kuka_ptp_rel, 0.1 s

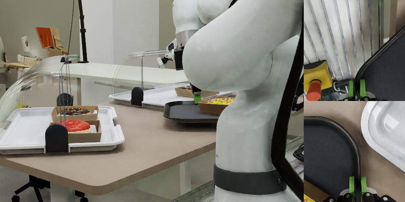R joints 0 14 33 -120 9 124 -7, 424 -87 41, -25 12 -96, 55 -80 -25, 12. L joints -13 -41 -76 -156 -54 150 -127, 100 -18 45, 24 -23 -94, 96 -7 26, 11. Camera -380 1171 299, 61 -77 -17, -79 -62 0

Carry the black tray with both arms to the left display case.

R: PTP_REL {A1 -0.33, A2 -1.34, A3 0.20, A4 0.56, A5 0.64, A6 -1.78, A7 -0.13}
R: GRIP(0.4)
L: PTP_REL {A1 -1.44, A2 -1.88, A3 2.68, A4 0.34, A5 1.20, A6 -2.80, A7 -0.35}
L: GRIP(0.4)
